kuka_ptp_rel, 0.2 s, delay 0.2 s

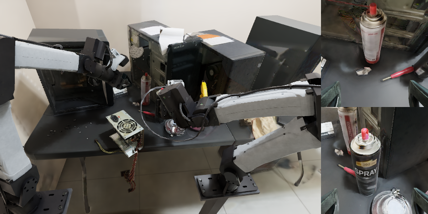R joints 57 63 32 -7 50 29, 261 -141 175, 92 1 -40, 3 -100 4, 74. L joints -26 100 74 -12 20 13, 417 40 189, 51 -63 -59, -77 -64 3, 71. Camera -244 -3 566, 77 -15 -62, -14 -99 7

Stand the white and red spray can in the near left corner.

R: PTP_REL {A1 0.33, A2 1.81, A3 -0.76, A4 2.90, A5 0.77, A6 -0.22}
R: GRIP(74.4)
L: PTP_REL {A1 -0.34, A2 1.17, A3 0.55, A4 0.73, A5 -0.18, A6 0.01}
L: GRIP(70.2)
